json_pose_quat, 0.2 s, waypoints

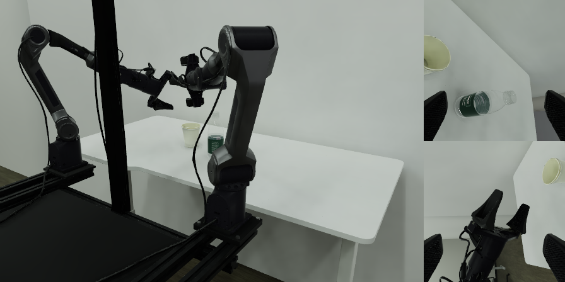R 238 -1 300, 59 78 -19, -7 -19 -98, 99. L 329 126 227, 79 -46 -41, 6 -59 80, 99. Camera -630 -690 476, 78 54 -32, 57 -82 0
{"right": {"position": [0.238, -0.001, 0.300], "rotation": [0.595, -0.740, 0.224, -0.221], "gripper": 0.099}, "left": {"position": [0.329, 0.126, 0.227], "rotation": [0.391, 0.808, 0.223, 0.379], "gripper": 0.099}}

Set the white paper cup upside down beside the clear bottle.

{"right": {"position": [0.237, -0.001, 0.300], "gripper": 0.100}, "left": {"position": [0.350, 0.133, 0.215], "rotation": [0.309, 0.854, 0.172, 0.381], "gripper": 0.100}}
